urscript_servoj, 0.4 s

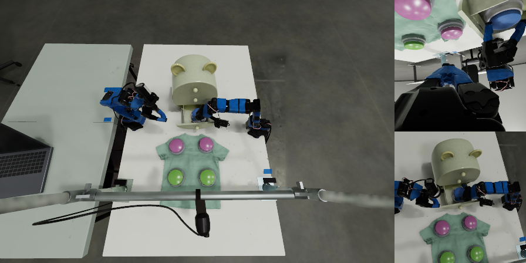R joints 5 23 -19 56 -113, 16 -3 77, 1 51 -86, -89 40 22, 76. L joints 14 -57 34 57 84, -42 123 182, -21 -81 -56, 94 -33 13, 0. Camera -275 -21 671, 33 1 -94, 6 -100 1
servoj([0.0924, 0.3963, -0.3383, 0.9819, -1.9675]) # right
rq_move(85) # right
servoj([0.2393, -0.9964, 0.5987, 1.0019, 1.4622]) # left
rq_move(255) # left

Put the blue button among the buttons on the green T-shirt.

servoj([0.0940, 0.3833, -0.1713, 0.8170, -1.9620]) # right
rq_move(89) # right
servoj([0.3089, -0.9553, 0.8653, 0.6948, 1.2047]) # left
